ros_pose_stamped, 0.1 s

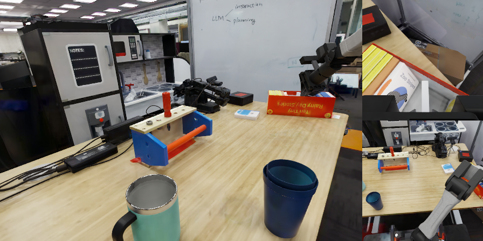R 374 -466 81, 57 -48 -67, -65 -76 -1, 26. Camera 238 587 342, 61 -71 -36, -77 -64 -5
pose: {position: {x: 0.3741, y: -0.4658, z: 0.0811}, orientation: {x: 0.854, y: -0.321, z: 0.385, w: 0.137}}
gripper: {position: 0.0261}

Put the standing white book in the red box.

pose: {position: {x: 0.3808, y: -0.4793, z: 0.1286}, orientation: {x: 0.841, y: -0.312, z: 0.412, w: 0.158}}
gripper: {position: 0.0264}
